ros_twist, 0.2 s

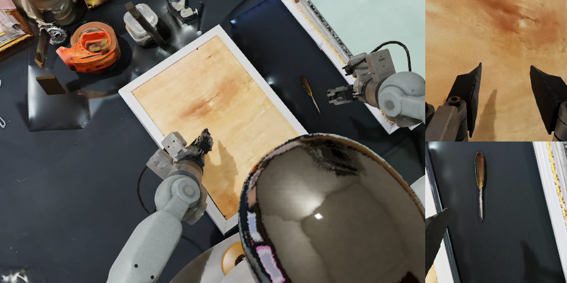R 369 -441 166, 47 -6 -88, -13 -99 0, 92. L 445 -75 91, 52 -46 -72, 11 -80 59, 39. Camera 46 110 1500, 25 -14 -96, -48 -88 0

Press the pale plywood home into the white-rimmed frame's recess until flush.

right_twist: {linear: {x: 0.000, y: 0.000, z: 0.000}, angular: {x: 0.00, y: 0.00, z: 0.00}}
right_gripper: {position: 0.092}
left_twist: {linear: {x: -0.061, y: 0.184, z: 0.139}, angular: {x: -0.03, y: -0.01, z: -0.01}}
left_gripper: {position: 0.077}
